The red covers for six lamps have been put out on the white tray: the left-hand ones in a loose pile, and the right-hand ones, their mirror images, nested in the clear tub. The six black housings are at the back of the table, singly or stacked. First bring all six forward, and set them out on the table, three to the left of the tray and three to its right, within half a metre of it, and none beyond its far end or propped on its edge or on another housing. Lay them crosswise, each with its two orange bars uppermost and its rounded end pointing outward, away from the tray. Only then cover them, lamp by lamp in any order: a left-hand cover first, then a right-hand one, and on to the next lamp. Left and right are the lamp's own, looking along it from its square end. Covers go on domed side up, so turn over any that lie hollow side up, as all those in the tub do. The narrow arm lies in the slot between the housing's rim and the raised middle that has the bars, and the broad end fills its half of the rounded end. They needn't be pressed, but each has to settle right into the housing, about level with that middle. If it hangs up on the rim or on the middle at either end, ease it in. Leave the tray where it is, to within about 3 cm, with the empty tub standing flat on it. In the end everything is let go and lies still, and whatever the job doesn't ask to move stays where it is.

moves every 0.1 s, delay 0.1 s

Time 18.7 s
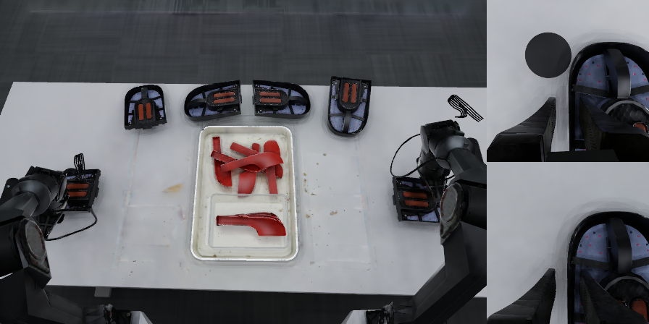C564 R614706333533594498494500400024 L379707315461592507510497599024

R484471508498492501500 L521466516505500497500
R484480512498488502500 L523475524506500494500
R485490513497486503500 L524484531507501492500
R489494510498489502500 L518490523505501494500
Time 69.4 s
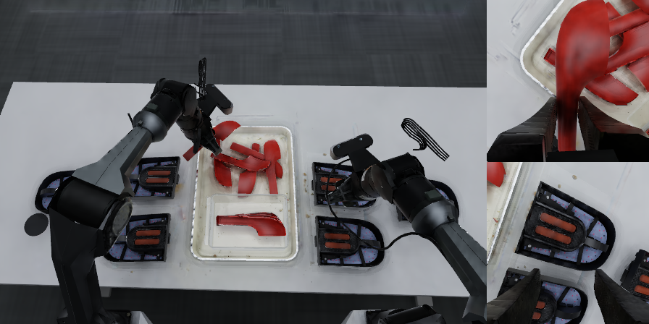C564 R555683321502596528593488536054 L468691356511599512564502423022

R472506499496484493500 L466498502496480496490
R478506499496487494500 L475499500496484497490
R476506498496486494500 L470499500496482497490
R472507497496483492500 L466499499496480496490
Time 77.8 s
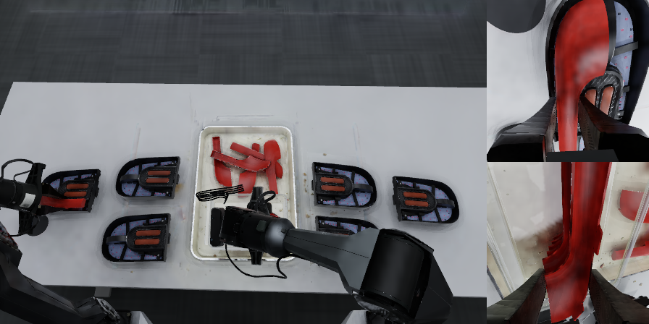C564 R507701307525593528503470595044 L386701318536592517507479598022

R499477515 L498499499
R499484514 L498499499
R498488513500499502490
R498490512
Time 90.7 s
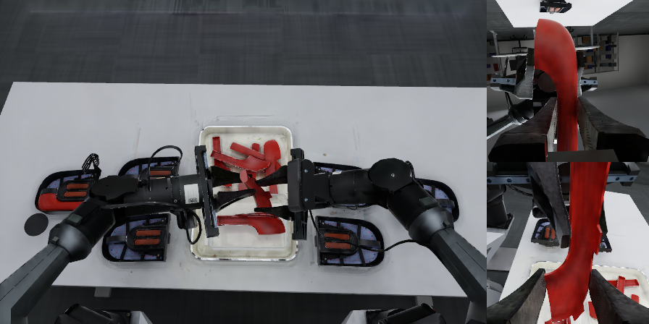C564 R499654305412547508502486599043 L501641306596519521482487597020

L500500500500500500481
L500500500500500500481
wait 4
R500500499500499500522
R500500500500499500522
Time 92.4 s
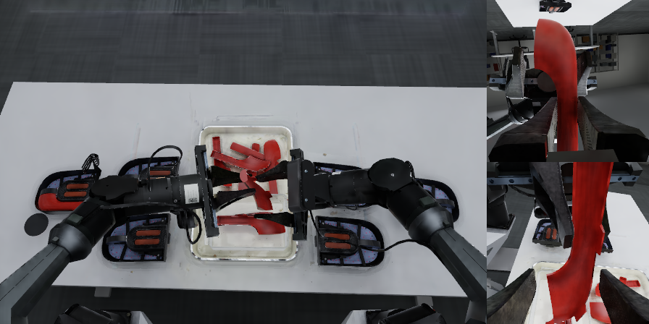C564 R499654305412547507501486599064 L501641306596519521481487597020

R521494505498501497500 L470499498501498502490
R509503512496502495500 L476505501501496505490
R498513520494503493500 L480510507502493508490
R493520527492504491500 L481513511503491509490
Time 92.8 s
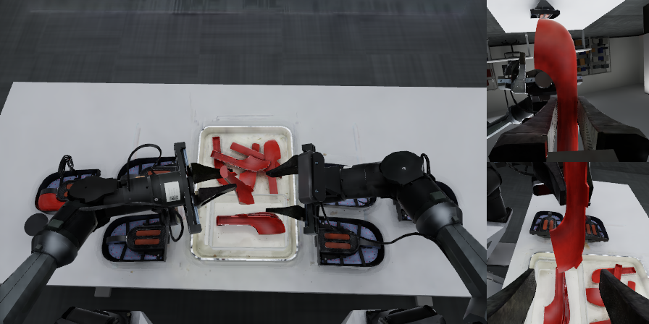C564 R505655308415551508504490599064 L492641309594522527476484596020

R490526531491506490500 L479515516503489510490
R489527533492506489500 L477516518503489511490
R488527533493507489500 L476516518503489512490
R487527533493507489500 L475516518503489513490
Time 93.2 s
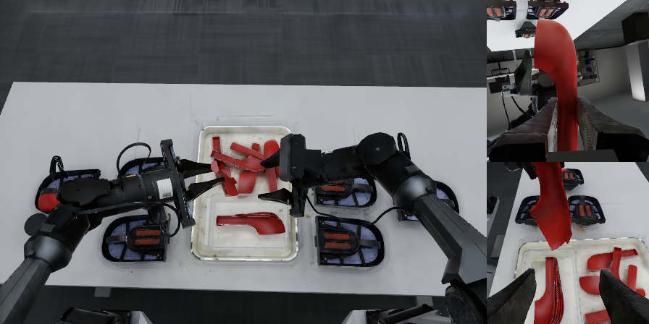C564 R502664318422562507509500600064 L486645314588530538468477592020

R486526533494508490500 L473515518503489514490
R486526533494508490500 L473513518503489514490
R485525533495508490500 L471512519503490514490
R484525533495508490500 L470511519503491514490
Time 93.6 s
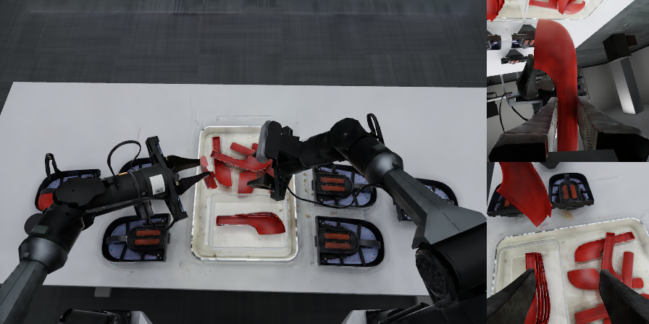C564 R497674329430571508517506598064 L478651320577542547462470588020

R483525532496508490500 L470511518502491515490
R482525532497508490500 L469512518501492515490
R481524531498508490500 L468514518500492516490
R481523532498508490500 L467515518500492516490
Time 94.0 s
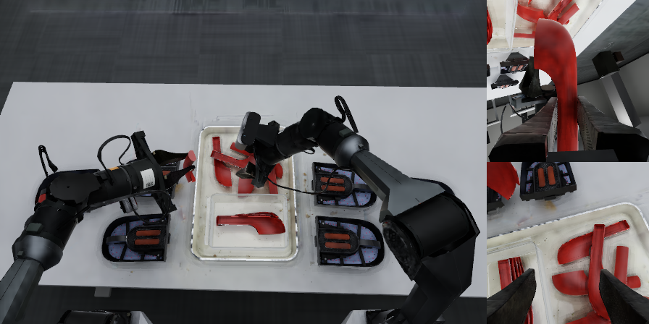C564 R492684338440580508526510596064 L469655325566552554461463584020

R479523531499508491500 L466516518499493516490
R478523531499509491500 L464516517498494516490
R478522530500509491500 L464515517498494516490
R485513521500506494500 L461516516497494518490
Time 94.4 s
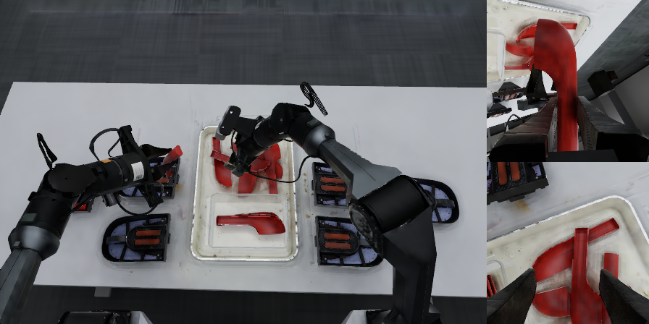C564 R485694348450586510536510593064 L459660330553563557463457582020

R493504510501503497500 L458517516496495519490
R497498503 L463515514496496517490
R498496502 L462515513496497516490
R498495502 L460516511494497517490
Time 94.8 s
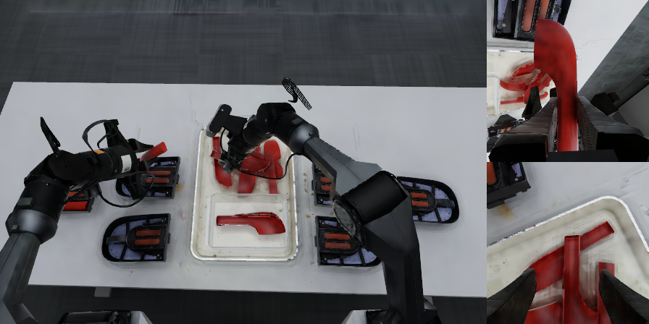C564 R483698351455588511539508591064 L447665335538574556468454583020

R498495502 L463515509494498515490
R499496501 L462516507493499516490
R499497501 L460517506492499516490
L463515505492500515490
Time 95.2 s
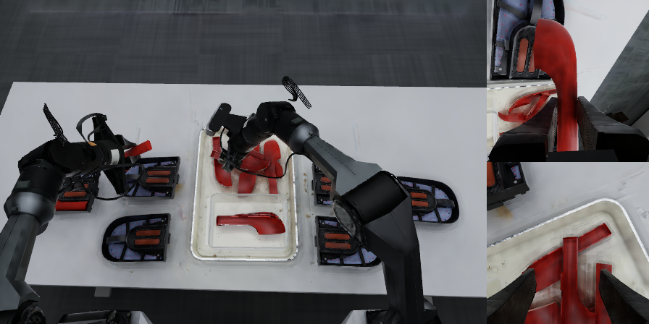C564 R483697352455588512539507592064 L436670338523583551474454585020

L461515504491500515490
L459516504489501515490
L462514503490501514490
L460515501489501514490
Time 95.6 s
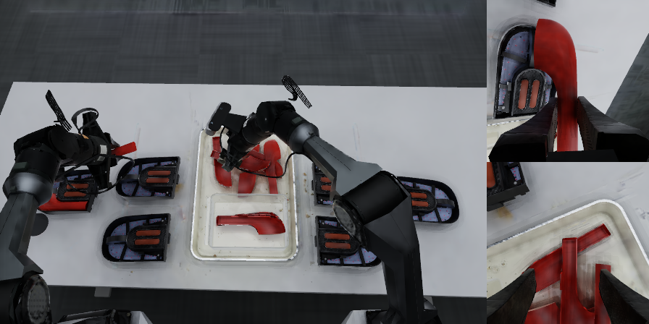C564 R483697352455588513539507592064 L424675340510590543482459590020

L458516500488502515490
L462514500489502513490
L460514499488503513490
L458515498487503513490
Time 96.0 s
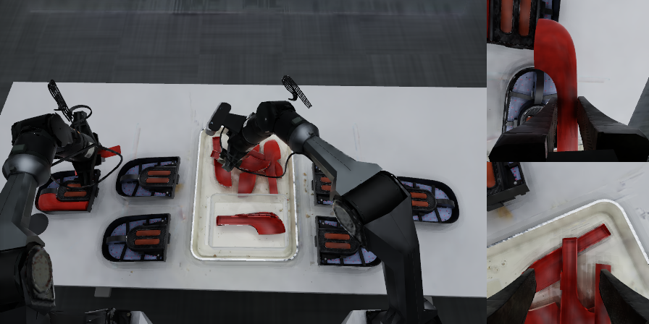C564 R483697352455588512539507592064 L412680341498595532489468594020

L462513497488504512490
L461514496487505512490
L462513495487505511490
L463512495487505510490
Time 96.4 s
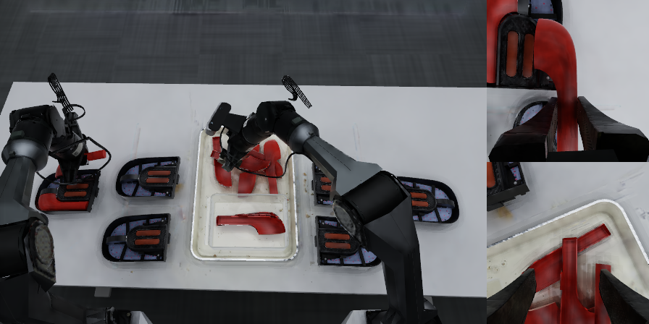C564 R483697352455588512539507592064 L400685341488597520496479598020

L474508494490503507490
L481509495493503505490
L485511495494503504490
L486513495494503504490
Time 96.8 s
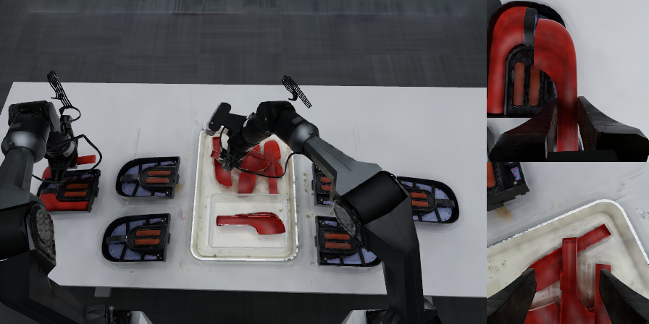C564 R483697352455588512539507592064 L393689340483598511501489599020

L486512496495502504490
L487509497497502503490
L488507498497502503490
L489507498497502503490
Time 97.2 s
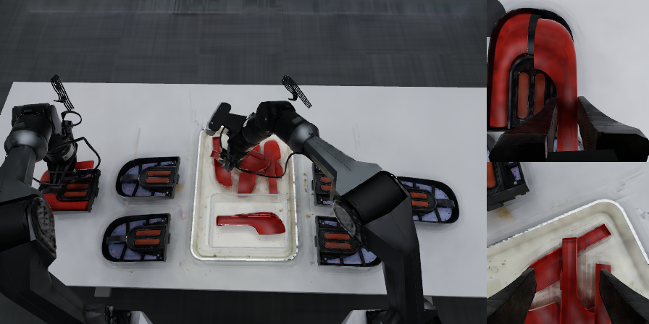C564 R483697352455588512539507592064 L391692339481598506503494600020

L490507499497502503490
L489507499498502503490
L491504499499502503490
L492502500
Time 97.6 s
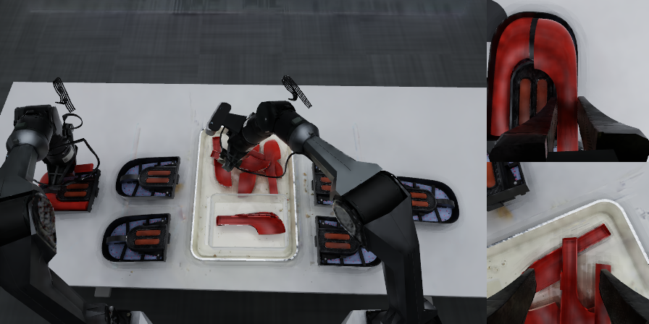C564 R483697352455588512539507592064 L389695338481598504504497600020

L494501500
L494501499
L494501499
L494501499
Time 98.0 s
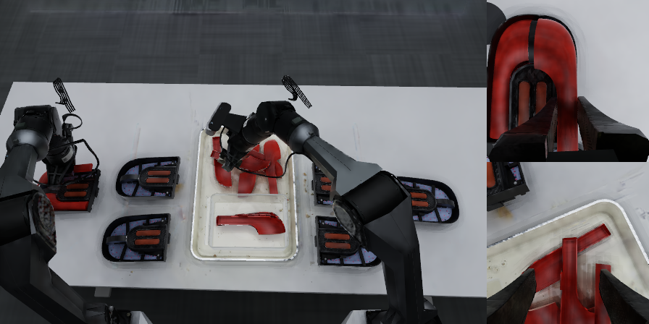C564 R483697352455588512539507592064 L389695338480598504505497600020

L496501499
L498501499
hold
hold
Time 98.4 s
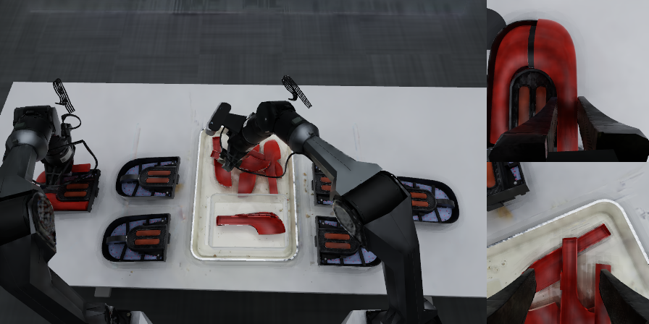C564 R483697352455588512539507592064 L387695339478598504506497600020

hold
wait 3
R496508502500500500471 L501502499501499500490
R491516504501500500471 L502504498
R492515504501501500485 L501503498
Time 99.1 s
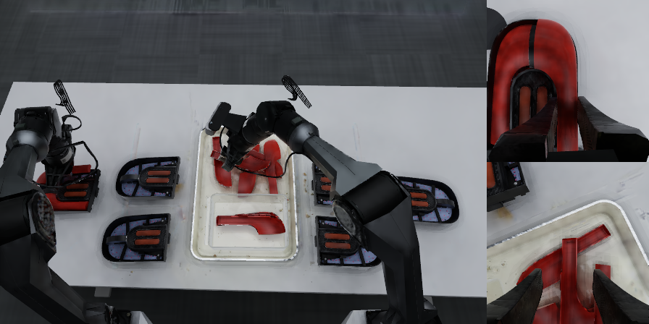C564 R482697352455588513539507592044 L387696338478598504506497600020

R491519504 L501504500
R491519505 L501505501
R491519506501501499500 L501506502
R493514505 L501505502
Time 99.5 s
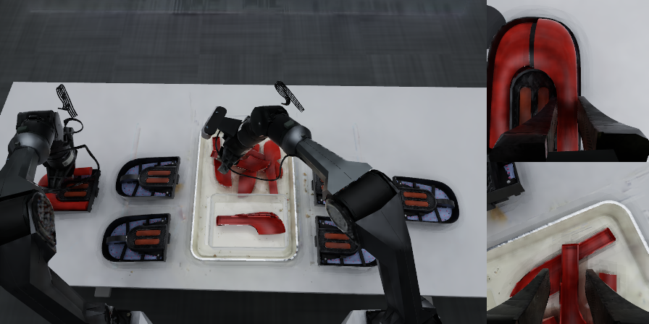C564 R480702353455588513539507592036 L388698337478598504506497600020

R494512505 L501505501
R495510505 L501505501
R495511505 L502505501
R495512504502501500500 L502505501
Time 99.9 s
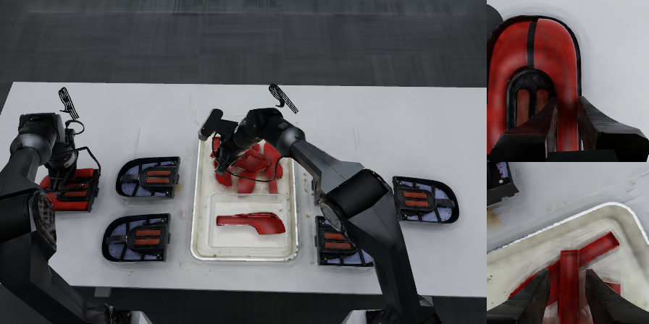C564 R478705354456589513540506592036 L387700338478598504506497600020

R495512504 L502504501
R495512504 L501504501
R497511503 L502503501
R498508503 L502502501
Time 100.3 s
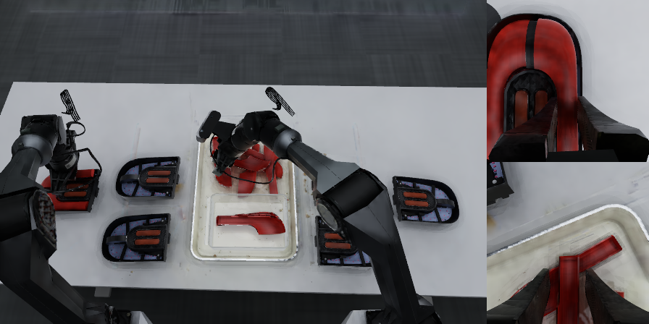C564 R476708354456588514540505592036 L387701338478598504506497600020

R499505503 L502501501
R499503503
R499503502
R499504502
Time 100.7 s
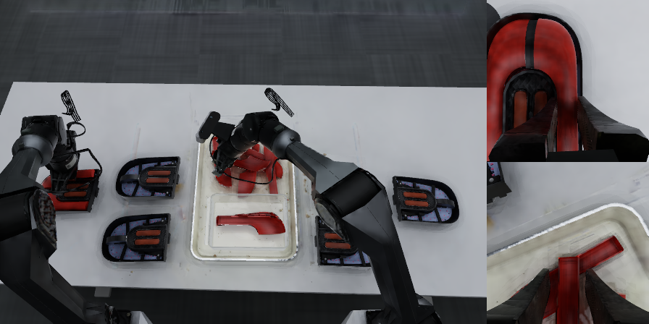C564 R476708354456588514540505591036 L387701338478598504505497600020

R500504502
R500503501
hold
hold
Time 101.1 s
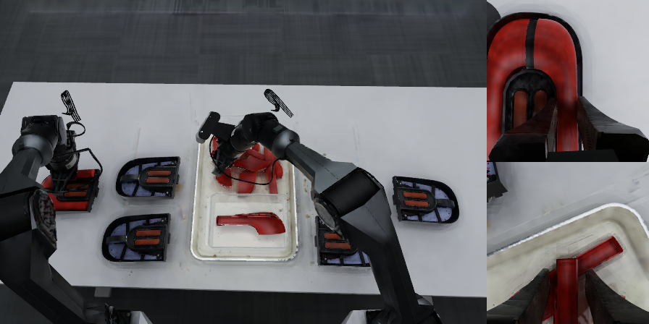C564 R476709355456588515541505591036 L387701338478598504504496600020

hold
hold
R500500500500500500464 L500500500501500500514
R500500500500500500464 L500500500501500500513
R500500500500500500480 L500499500501500500510
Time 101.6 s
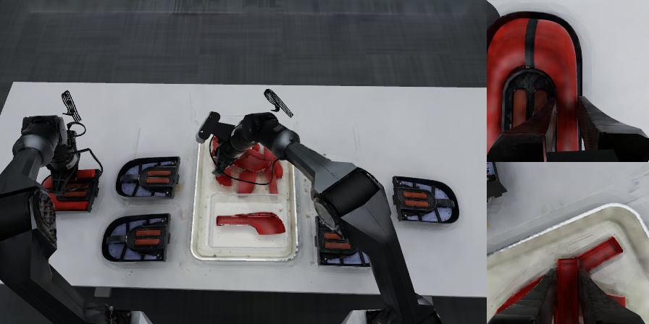C564 R476709355456588515541505591021 L388702338478598505505496600026

R500500500500500500480
R500500500500500500480 L500498500
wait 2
L499498500
R501492500 L500493500
R501485499 L502487500
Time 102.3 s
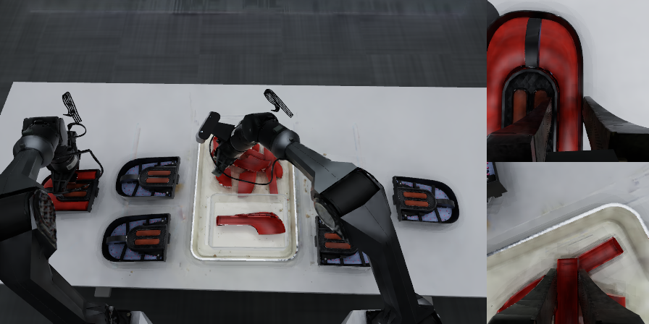C564 R476709355456588515541505591021 L388702338478597505505496600031

R501473499 L503483499499500500500
R501463498 L504479499
R501468498 L504484499
R501479498 L503490499
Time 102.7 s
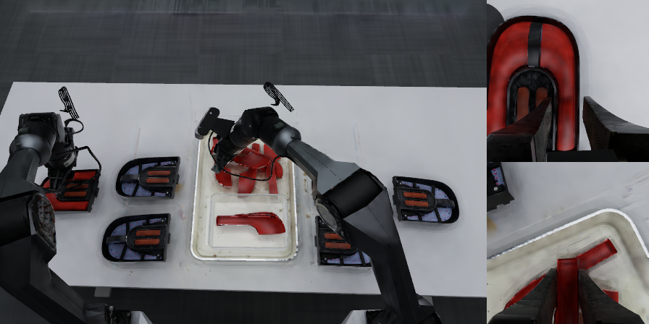C564 R476703355456589515541505591021 L388697338477597506504495600031

R501490498 L502496499
R501494498 L502497499
R501494498 L502497500
R500494499 L502497500
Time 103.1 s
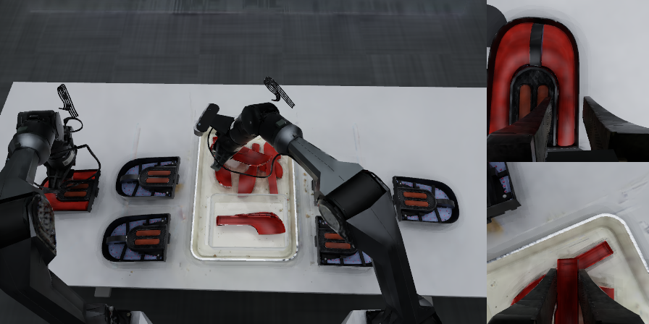C564 R476701355456589515541505591020 L388696338477597505504495600031

R500495499 L502498500
R500497500 L502499500
hold
hold
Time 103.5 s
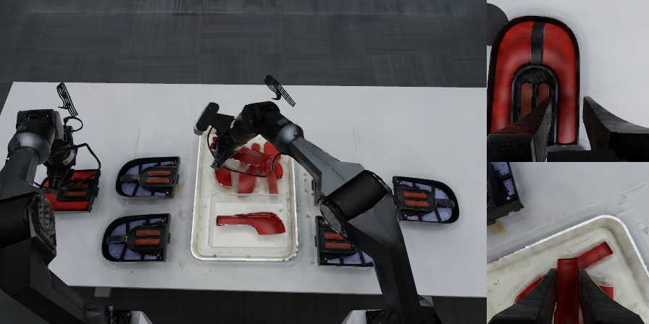C564 R476699355456588515540505591020 L388696337478597505504496600031

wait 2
R502498496496505503490 L509497500501506498500
R503497492493509505490 L518494500501512495500
R505495488489515508490 L527493499502518493500
R507495488488518510490 L532494498502521492500
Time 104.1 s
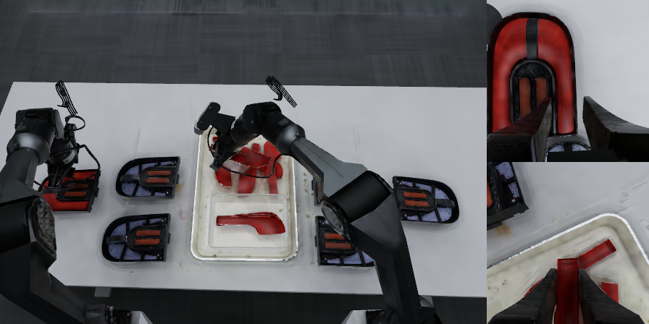C564 R476698353454588513544510589020 L392693338481598508512494599031

R508495489487520511490 L534494497503523492500
R508495490487521511490 L535494496504523493500
R507495490486521511490 L534493497505523493500
R507495489485520510490 L534493498506524493500
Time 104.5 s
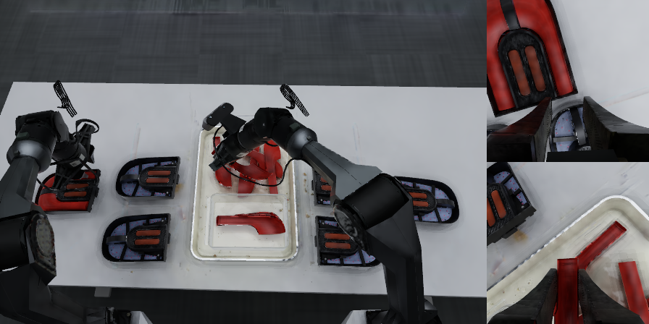C564 R478695348448584511560527576020 L403690336493599514536490593031

R507495489485520510490 L533493498507524494500
R508495489485520510490 L533493498507524494500
R508495489485520510490 L532493498508523494500
R508495490484520510490 L532493497508523494500
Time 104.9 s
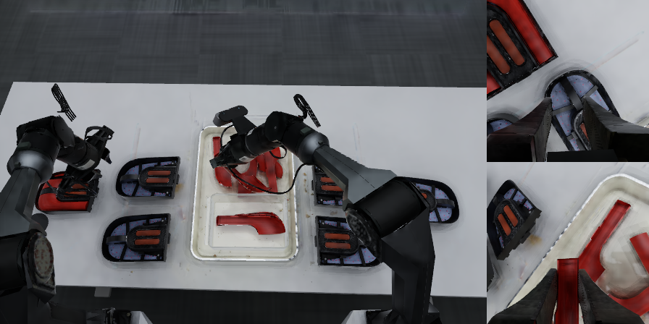C564 R480693343441580509570545556020 L414686335506598521559480579031

R507495490484519510490 L532493497509523495500
R507495489484519510490 L532493496509523495500
R507495489483519510490 L531493496510522496500
R508495489483518510490 L531492496510522496500
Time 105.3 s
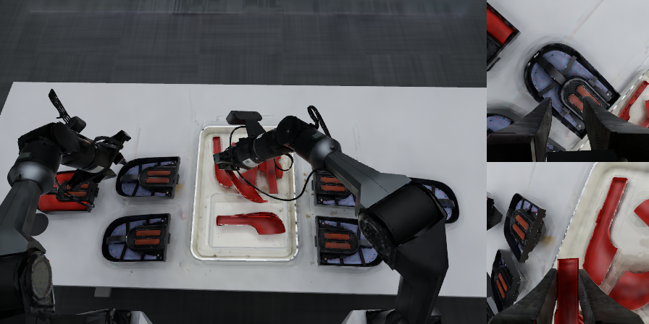C564 R482690339435575508573560532020 L425683334518595526576469558031

R508495489482518509490 L530492495510522496500
R508496488482518509490 L530492495511522496500
R507496487481517509490 L529492494511522496500
R507496488481517509490 L529492493511521496500
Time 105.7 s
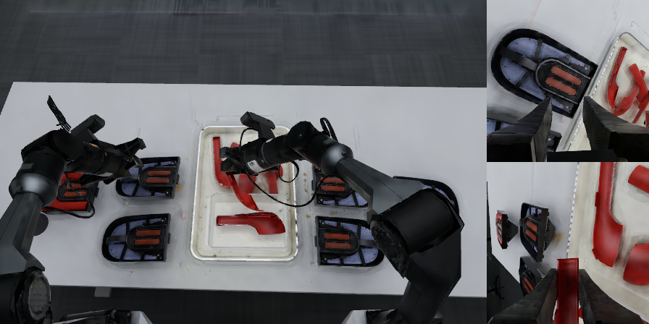C564 R484687335429570508571570506020 L435679332531590530586460533031

R507495487481516509490 L528492493512521496500
R507495486480516510490 L528492492512521496500
R507495485479515510490 L527492491513521496500
R506495485479514509490 L527492490513521496500
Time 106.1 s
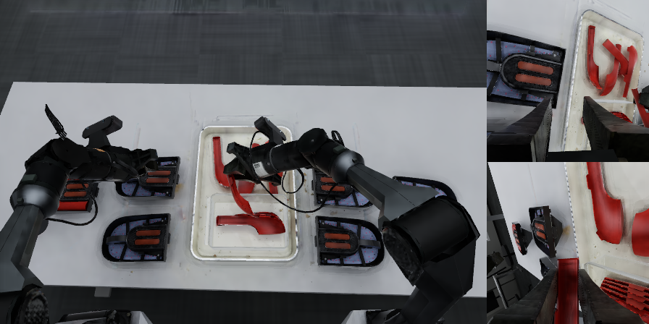C564 R485684331424565508562576480020 L444676329543584532588454504031

R506495485478514509490 L527493489513520496500
R506495484478514509490 L527492489513520496500
R506495484478513509490 L526492488513520496500
R506495485477513509490 L526492488513520496500
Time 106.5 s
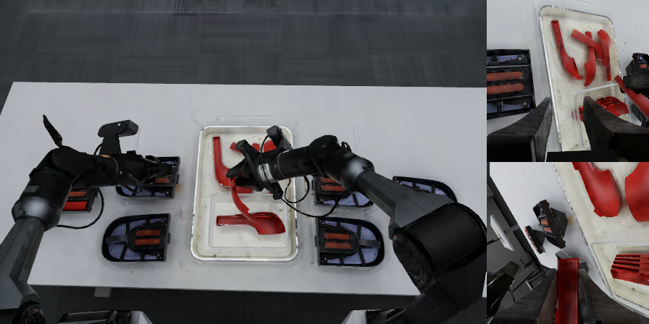C564 R487682327420559507550573454020 L453672327554577534584452476031

R506494485477513509490 L525492486513520496500
R506494485477513509490 L525492485513520496500
R506494485477512509490 L524492485514519496500
R506494485477511509490 L524492484514519496500
